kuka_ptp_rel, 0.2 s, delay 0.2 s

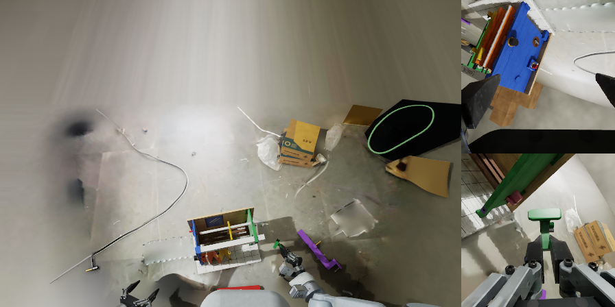R joints -42 29 -63 100 5 -4 44, 375 -178 180, 83 37 -40, 54 -44 72, 9. L joints 133 -35 -41 -97 118 20 -30, 217 358 211, 72 -48 -50, 34 87 -36, 100. Camera 41 14 1564, 50 2 -87, 1 -100 -2

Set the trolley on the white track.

R: PTP_REL {A1 -1.00, A2 0.35, A3 1.95, A4 2.89, A5 7.18, A6 0.14, A7 0.82}
R: GRIP(0.0)
L: GRIP(101.3)
